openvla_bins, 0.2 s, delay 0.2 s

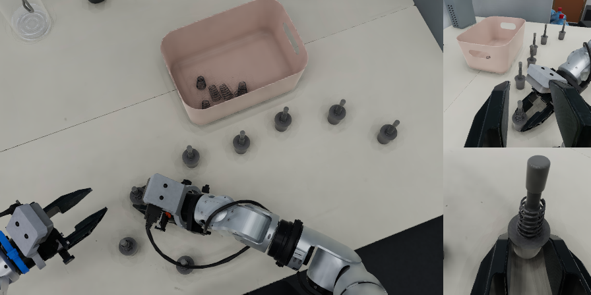R -139 89 958, -84 -9 54, 30 -91 30, 26. L -185 80 787, 76 -54 36, 64 72 -26, 33. Camera 954, 0 -31 -95

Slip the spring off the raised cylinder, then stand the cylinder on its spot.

144 118 107 128 123 113 39 146 123 139 127 130 137 106
